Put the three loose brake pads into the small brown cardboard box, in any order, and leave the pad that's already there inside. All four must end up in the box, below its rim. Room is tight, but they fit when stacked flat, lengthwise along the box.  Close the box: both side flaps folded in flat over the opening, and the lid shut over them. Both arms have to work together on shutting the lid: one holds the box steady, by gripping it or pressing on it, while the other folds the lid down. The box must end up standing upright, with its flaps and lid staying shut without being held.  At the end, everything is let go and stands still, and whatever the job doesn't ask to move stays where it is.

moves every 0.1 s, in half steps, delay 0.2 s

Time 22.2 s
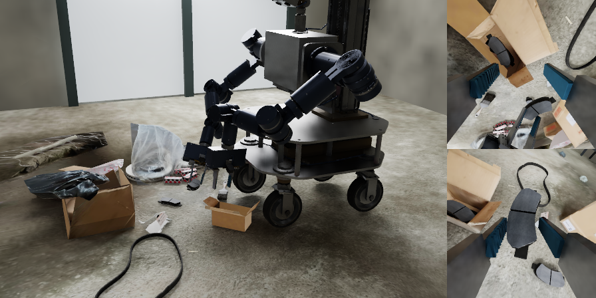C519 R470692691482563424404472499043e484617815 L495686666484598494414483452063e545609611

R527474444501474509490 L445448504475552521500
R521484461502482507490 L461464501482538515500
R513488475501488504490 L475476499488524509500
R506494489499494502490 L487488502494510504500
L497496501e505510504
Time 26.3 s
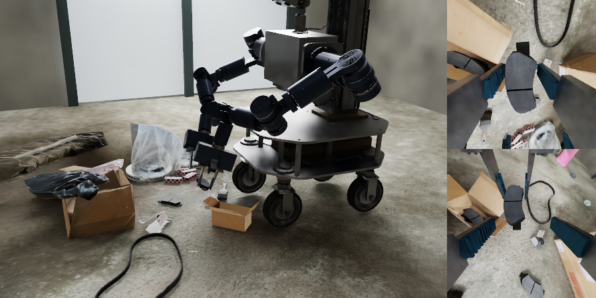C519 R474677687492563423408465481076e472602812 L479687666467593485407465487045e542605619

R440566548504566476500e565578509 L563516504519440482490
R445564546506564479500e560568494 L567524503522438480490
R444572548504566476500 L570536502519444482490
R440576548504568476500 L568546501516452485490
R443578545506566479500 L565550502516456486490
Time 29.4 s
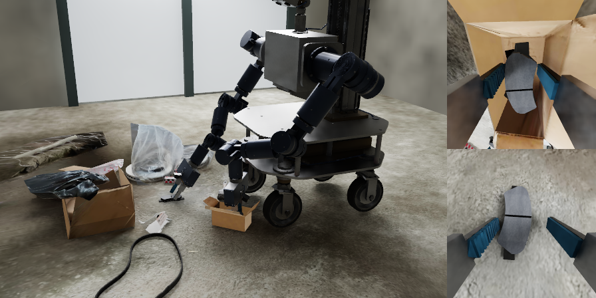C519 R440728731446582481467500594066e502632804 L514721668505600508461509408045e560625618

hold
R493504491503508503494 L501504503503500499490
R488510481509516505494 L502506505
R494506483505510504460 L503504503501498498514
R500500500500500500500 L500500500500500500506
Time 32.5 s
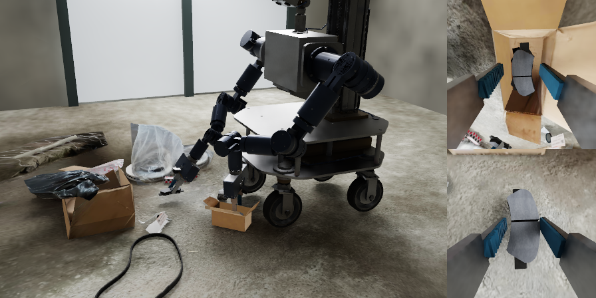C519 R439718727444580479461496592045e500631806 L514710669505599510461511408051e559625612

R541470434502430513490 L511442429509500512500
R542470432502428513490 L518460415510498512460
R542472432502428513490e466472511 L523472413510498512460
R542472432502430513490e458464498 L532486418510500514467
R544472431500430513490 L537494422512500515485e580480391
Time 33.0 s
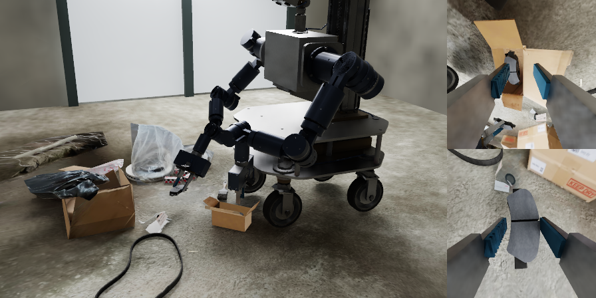C519 R450710710458575449415487551045e491624813 L516696653498599516460514409025e566624592

R540470436502432513490 L527498444509500510500e561478420
R537470439502434513490 L517500464504500506500
R537468435502432513490 L509500486
R540468430502428513490 L503502492
R545470434502430513490
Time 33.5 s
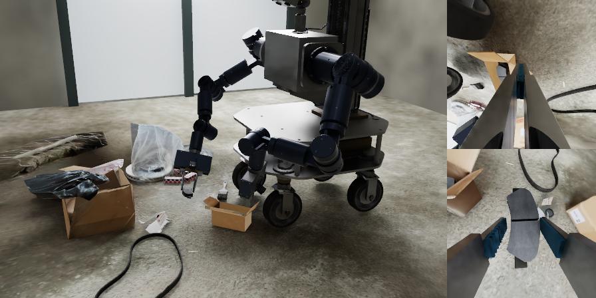C519 R462704693490573432404475488045e477610804 L523694639488597523459517410000e580621572

R550472437502434511490
R573488452504448506490
R588498462506460500490
R598508472509466499490
R599510474509470499490
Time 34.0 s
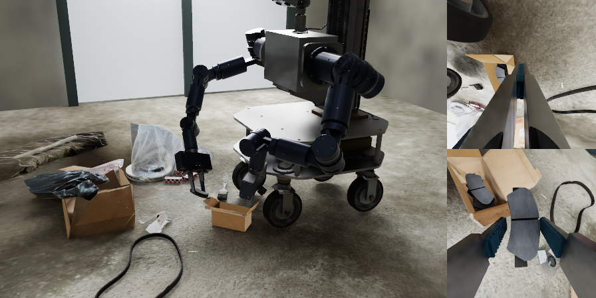C519 R477698678521575437427470439045e473594778 L523694638488597523459516410000e581621571

R600512477510472497490
R597512480508472496490e542518449
R573508486505480498490e532522469
R550506491505486498490
R524502494503494499490
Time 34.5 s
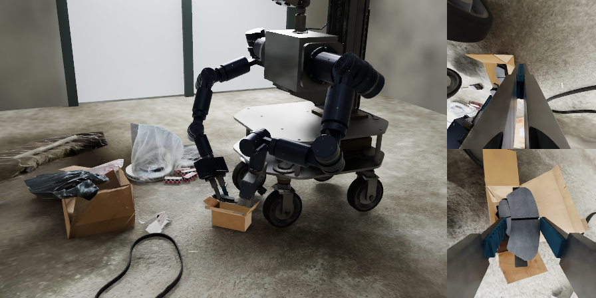C519 R499701672537579450444476421045e481594763 L523694638488597523459516410000e581621571

R507500498
hold
hold
hold
hold
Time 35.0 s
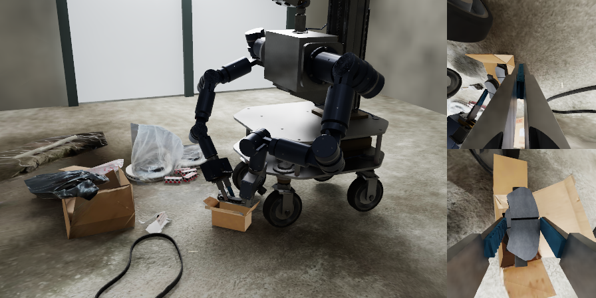C519 R506702671541579454449478417045e485596759 L523694638488597523459516410000e581621571

R500512500502498501490
R503522499504498501490
R506526500506500500490
R506526500
R504514499e518524498
R503504499
hold
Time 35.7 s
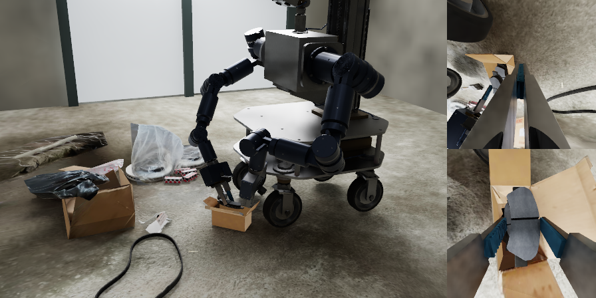C519 R506707671540581457449480416045e489600757 L523694638488597523459516410000e581621571

hold
hold
hold
R504508501504498501490
R506516502505498504490
R506520500503498503490
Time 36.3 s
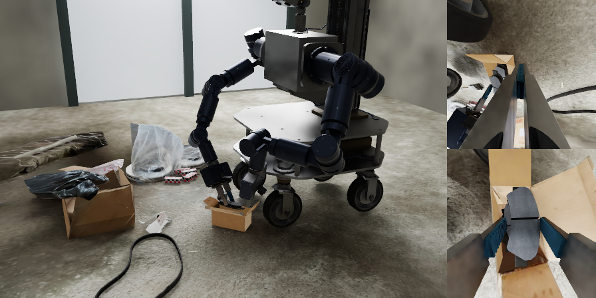C519 R506708671540581458449481416045e490601757 L523694638488597523459516410000e581621571

R502524501
R504520501
R504514501
R502506501502500501514e519520501
R502502501502500501507e512514502
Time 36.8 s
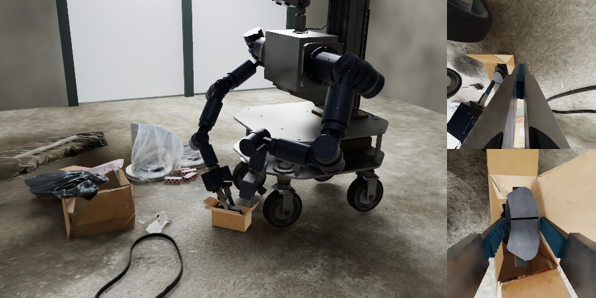C519 R506713672538583460450482415045e496606755 L523694638488597523459516410000e581621571

hold
hold
hold
hold
hold
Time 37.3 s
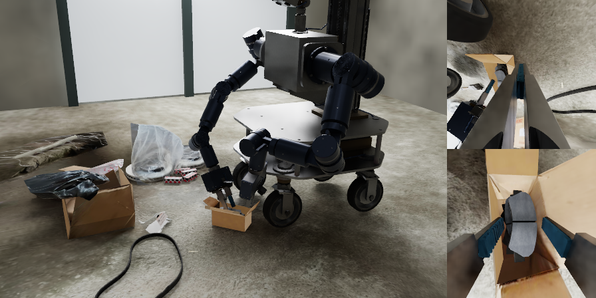C519 R507713671538583460450482415053e496607756 L523694638488597523459516410000e581621571

R500486500
R498472499
R471452502
R447440511
R416450525498510499460
R398468540499518497460
R401502562498538495466e440506600
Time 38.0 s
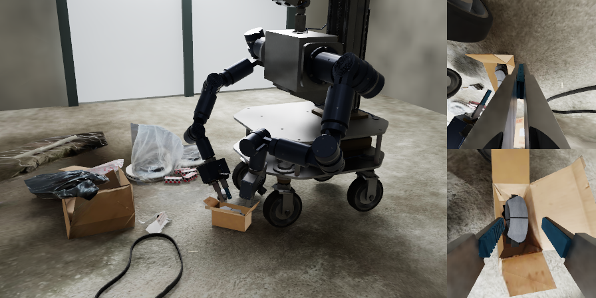C519 R503704673539583460451483415052e488599758 L523694638488597523459516410000e581621571

R411528574494554494484e443524633
R438532565495544496500
R458522544497532497500
R482510521499516497500
R493504508
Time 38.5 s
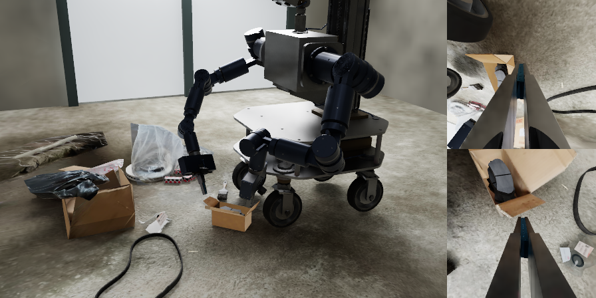C519 R480705688526580446424482438000e474599783 L523694638488597523459516410000e581621571

hold
hold
R502506494 L510504512510502495500
R503512491 L521506525522504491500
R508522484 L541514547541506481500
R508530479 L555520565556510474500
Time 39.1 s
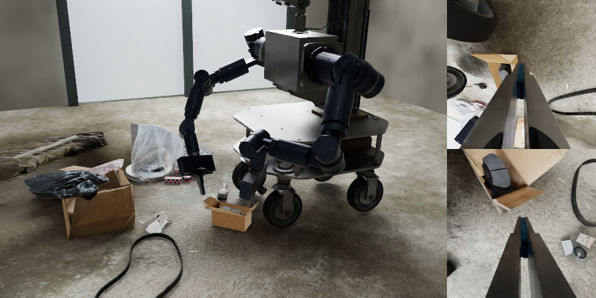C519 R478706689524579444420483442000e474601786 L524694640490596527458520412000e581621571

R513530475 L553532560555508473500
R516526474e537536475 L544542550545508476500
R519502477e517516489 L521548531526504486500
R523484483 L500554511508500495500
R524466485 L483526506
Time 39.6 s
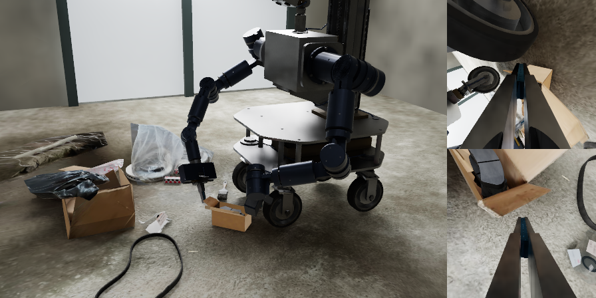C519 R481713684524580444420483442000e480607779 L536703653512575565459563434000e587627576

R528456487 L472494513
R529464485 L457472518
R534476483 L448462521
R540490483 L440472525
R543500482e508506490 L435486525
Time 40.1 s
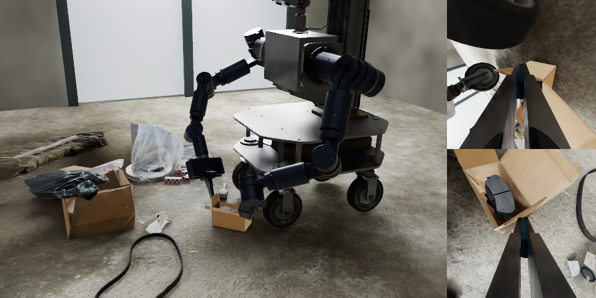C519 R488705680524579444420484442000e477602779 L531706656513573566461566435000e582628581

R543512482e517520489 L437508528
R542522483 L439526527
R532524488 L454534522
R522524491 L469536516
R513518494 L481526510
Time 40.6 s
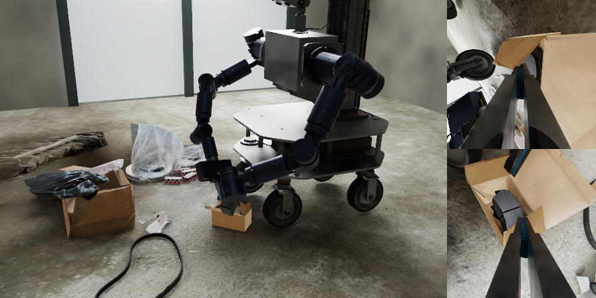C519 R499706675524579444420483442000e480603775 L513706662513574566461565435000e566625594

R507512498 L491516507
R500496506498500499540 L494498494
R495482513498500499540 L494480481
R484478532497506497537 L487464465492498504500
R478478548496510494515 L482452455483496506500
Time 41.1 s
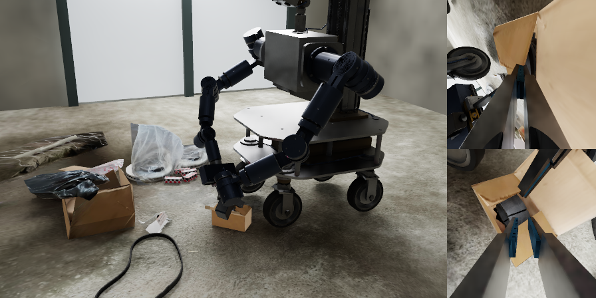C519 R502709675525579444420483442025e482607776 L509710664513574566460565436000e560623599

R472498566491520490500 L475458459465494515500
R468514576485528484500 L465466466449492522500
R473532575487528483500e547584630 L460470470442492526500e474460471
R479538563489526483500 L457472472439490527500e454454498
R492546533493516489500 L454474462441492528500
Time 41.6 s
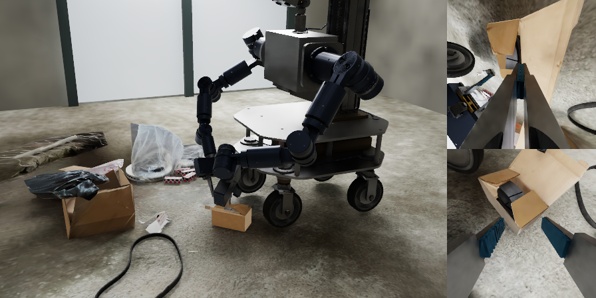C519 R495707689521571433411485457051e479612797 L503700654500591542460538417000e562620589

R501552509496510492500 L452476451442494526500
R505538491 L458500444457494518500
R508528490 L465524443472496513500
R505512491 L484550462485498505500
R503502497 L496564494
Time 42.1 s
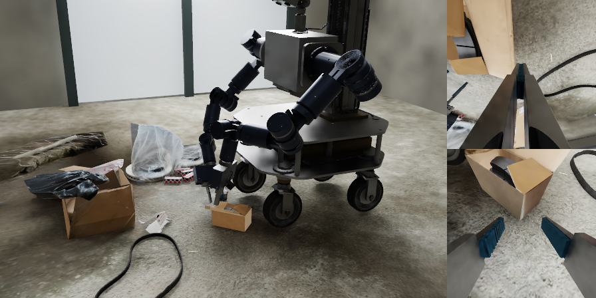C519 R493718694518567428406490467051e493626807 L491696642479598495464488407000e552612593

L502552505
L504532508
L501514504
L500504500
hold
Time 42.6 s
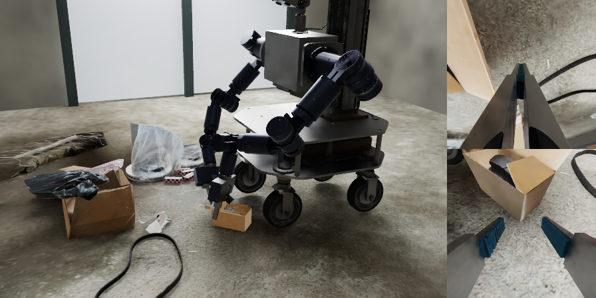C519 R493719693518566427406490467051e494627805 L491708639477597491465483408000e553615597

hold
R502506494 L500484500501498498505
R505510491 L501470498503496497500
R510518478 L517450506512490485500
R511528470 L532436516520486475500
R514528467 L558448540526482469500
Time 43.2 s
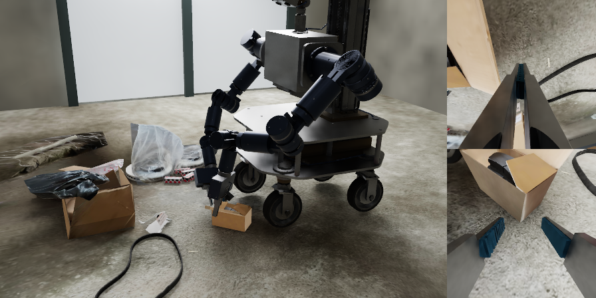C519 R494721692518567428406490467051e496628803 L491704640481598493467487407000e553615596

R514526467 L581468557531478462500
R511518474 L589490564528480465500
R509512482 L587502566523482472500
R503506492500500500495 L567506550516488480500
R501500496500500500495 L544504531511494487500
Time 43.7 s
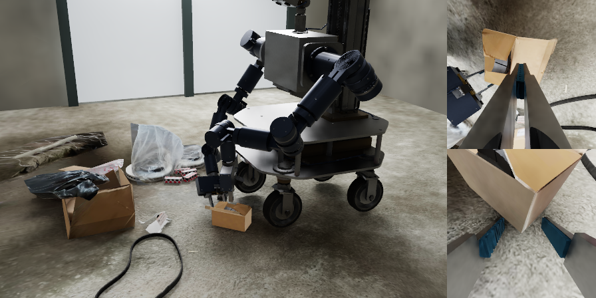C519 R496727685518567428406490467051e503631792 L509695653509598516484517403000e553614594

R500500500500500500490 L521502514505496493500
R501500498500500500490 L505500504
R501500498500500500490 L500500500
R500500500500500500490
R500500500500500500490
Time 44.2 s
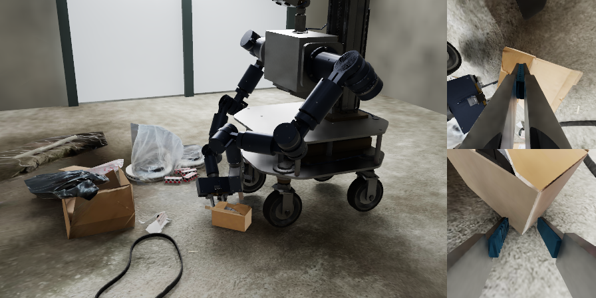C519 R497727684519566428406490467039e504632790 L517696659516596523491524403000e556618595

R500500500500500500495
R500500500500500500495
R500500500500500500495
R500500500500500500505 L497508508502502501500
L495516515501504503500
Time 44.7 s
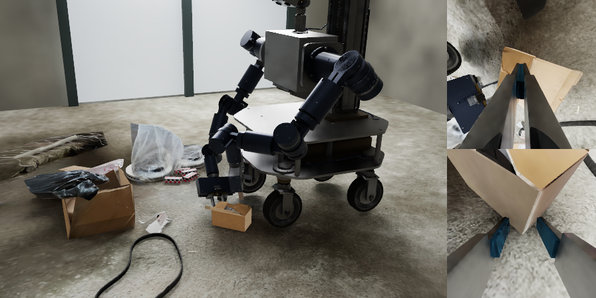C519 R497727684519566428406490467037e504632790 L517696659516596523491524403000e556618596

L489534530501506504500
L484548543502508505500
L486550539503506503500
L487546529
L489538517
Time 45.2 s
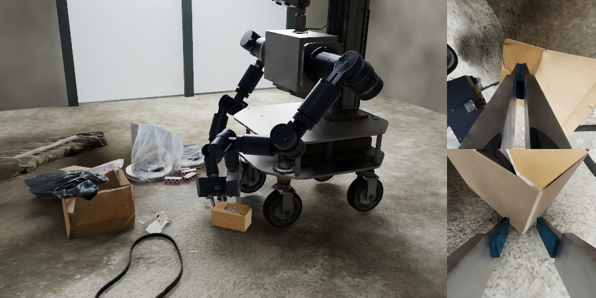C519 R497727684519566428406490467037e504632790 L515704665514596523486525404000e555619602

L490532509
L494524506
L496516505
L494492494496504505500
L491472484494506511500
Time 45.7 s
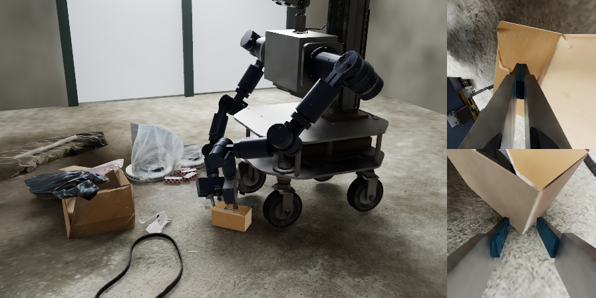C519 R497727684519566428406490467037e504632790 L512712668514596524485526404000e554620609

L473448463488512521500
L457434442481516529500
L436436426474520535500
L421444412471520538500
L428474406471512532500
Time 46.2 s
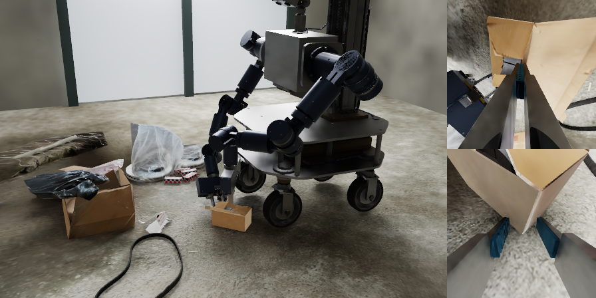C519 R497727684519566428406490467037e504632790 L505701660498599512472511405000e553617601

L438502401472506524500
L465538438483502513500
L485564476492500505500
L499558496e504512518
L504540506e501506515
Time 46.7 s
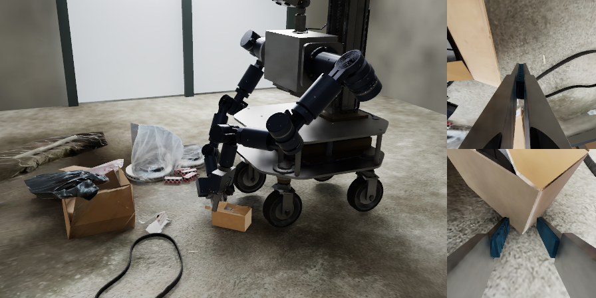C519 R497727684519566428406490467037e504632790 L490701639477597492465484408000e552612594

L502518505
L501504503
hold
hold
L502490507
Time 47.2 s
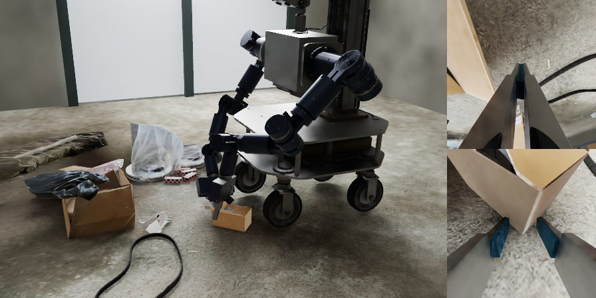C519 R497727684519566428406490467037e504632790 L491708639477597491465483408000e553614596

L503482514
L510466525
L515454535501500498500
L519454547506502494500
L521458554513502494500
L524478562520504492500
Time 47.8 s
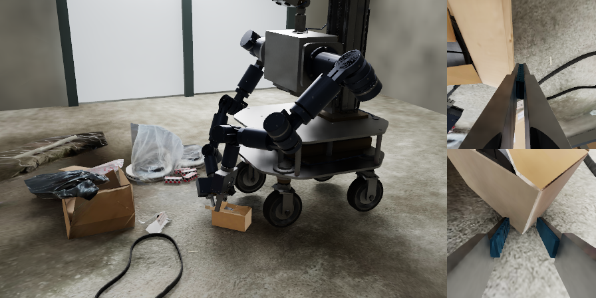C519 R497727684519566428406490467037e504632790 L493702644477597491465483408000e551613597

L527496565522506491500
L530516569526504488500
L532530571530504488500
L529532566525504490500
L528528559521504490500
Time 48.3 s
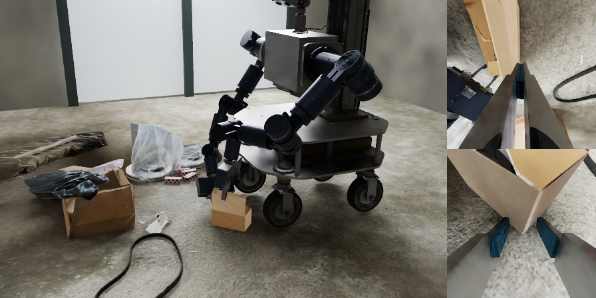C519 R497727684519566428406490467037e504632790 L500699663486598513460506409000e552615599

L523530547513502494500
L519534537505500498500
L513534528
L510532521
L507522511
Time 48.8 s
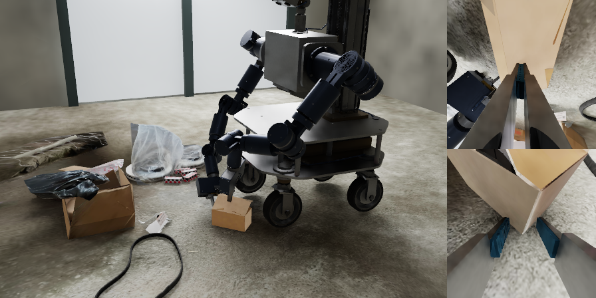C519 R497727684519566428406490467037e504632790 L506707676492596525459520411000e556620604

L504514506
L501508503
hold
hold
hold
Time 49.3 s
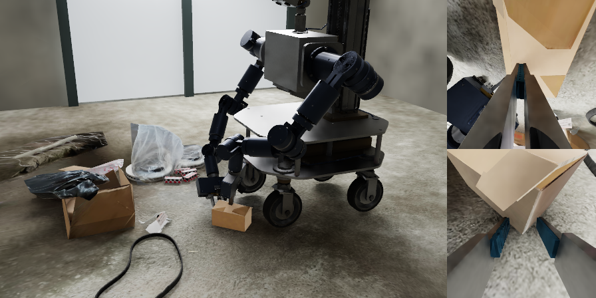C519 R497727684519566428406490467037e504632790 L507712678492596525459520411000e557622607

L500502500
L500504500
L500504500
L500500500
L500500500
L500500500
L501496498
L503496499
hold
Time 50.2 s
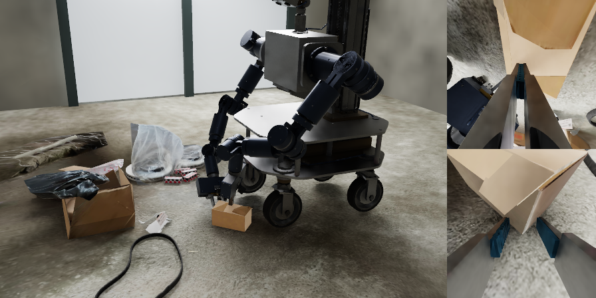C519 R497727684519566428406490467037e504632790 L507712678492596525459520411000e557622607

hold
hold
R500500500500500500516 L499492496500500500490
R500500500500500500516 L499484491
R498494506500500500505 L496464482
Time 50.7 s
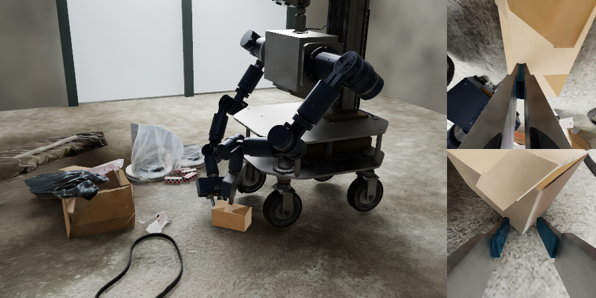C519 R497727684519566428406490467042e504631791 L507711678492596526459520411000e557622606

R496488511 L494450475
R489478526 L494442470
R484468537 L495438468
R475462544 L494456476
R468458546 L495474485
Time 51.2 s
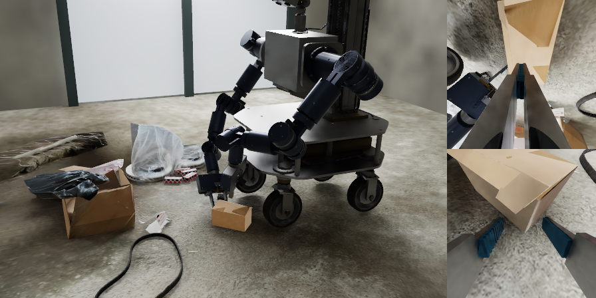C519 R497724686520566427406491467053e501631795 L507702674492596526459520411000e556619600

R473470533 L498488493
R482484519
R493492508
R497498503
hold
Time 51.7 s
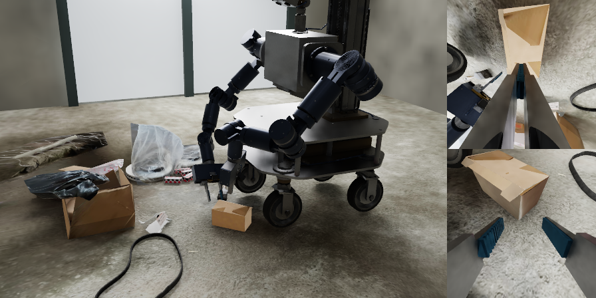C519 R492716695519566427406491467053e492625808 L506695670492596525459520411000e555617596

hold
hold
hold
hold
hold
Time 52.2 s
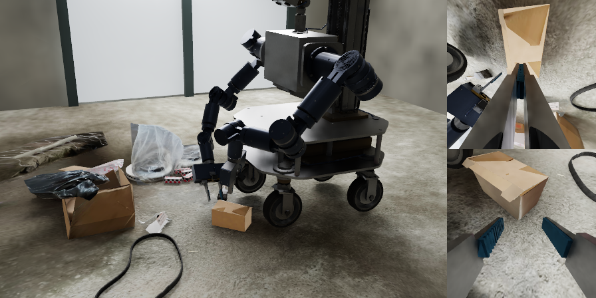C519 R491716696519566427406491467053e491625808 L506695670492596525459520411000e555617596

hold
hold
hold
hold
hold
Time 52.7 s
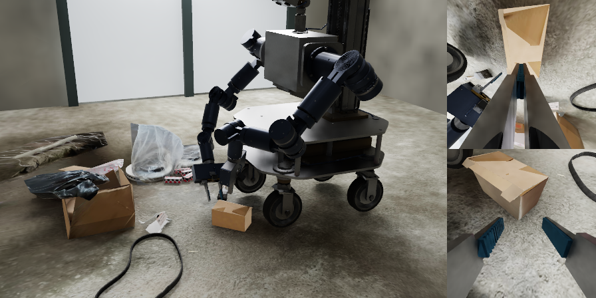C519 R491716696519566427406491467053e491625808 L506695670492596525459520411000e555617596

hold
hold
hold
hold
hold
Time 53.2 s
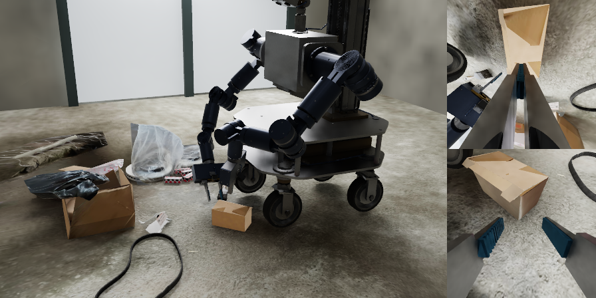C519 R491716696519566427406491467053e491625808 L506695670492596525459520411000e555617596

done
